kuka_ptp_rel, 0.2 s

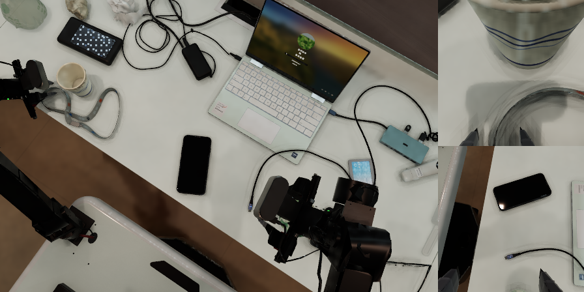R joints 18 103 119 -94 -40 -74, 297 -97 283, -6 65 -75, 100 8 -2, 60. L joints 62 124 85 -54 43 104, 283 594 15, 58 -35 -74, -61 -79 -11, 29. Camera 208 -34 1007, 19 12 -97, 53 -85 0

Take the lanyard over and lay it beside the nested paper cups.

R: GRIP(60.4)
L: PTP_REL {A1 0.77, A2 -2.42, A3 4.07, A4 -7.18, A5 -0.03, A6 1.00}
L: GRIP(29.9)
